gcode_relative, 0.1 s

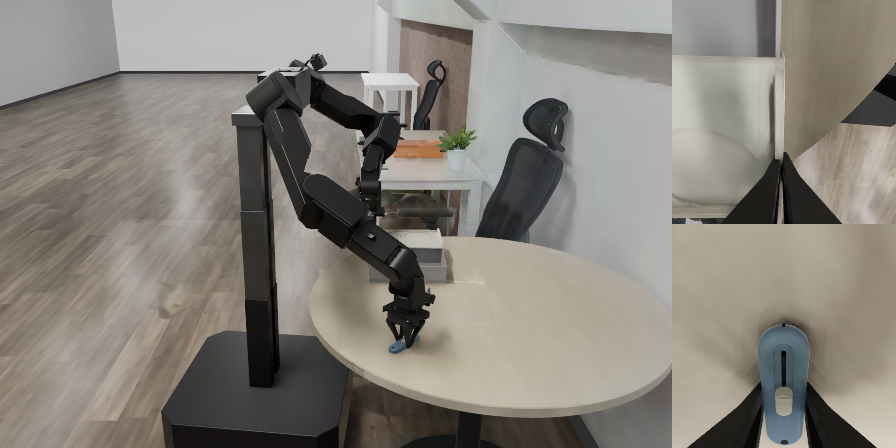R 501 -510 12, 0 0 -100, 78 -62 0, 29. L 370 37 81, 0 0 -100, -100 -7 0, 2. Base. Camera 489 -1816 799, -12 93 -34, 99 12 0

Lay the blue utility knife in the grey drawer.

T1 G91 G1 X-1.0 Y-1.4 Z2.8 A-0.9 B0.9 C-0.1 S0.0
T2 G91 G1 X0.0 Y0.0 Z0.0 A0.0 B0.0 C0.0 S0.0
